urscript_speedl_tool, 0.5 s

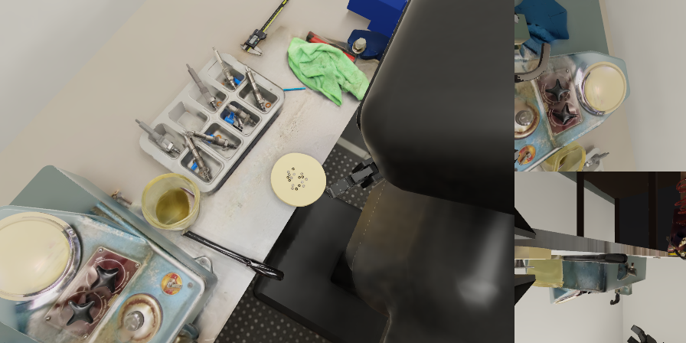R 193 713 166, -89 1 -46, -1 -100 0, 36. L -216 410 -212, -53 56 63, 77 1 64, 107. Camera 726, 0 96 29, 100 0 0

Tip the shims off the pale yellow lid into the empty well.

speedl(in_tool([-0.016, -0.002, 0.029, -0.01, 0.00, 0.00]), a=5) # right
rq_move(183) # right
speedl(in_tool([0.000, 0.000, 0.000, 0.00, 0.00, 0.00]), a=5) # left
rq_move(0) # left
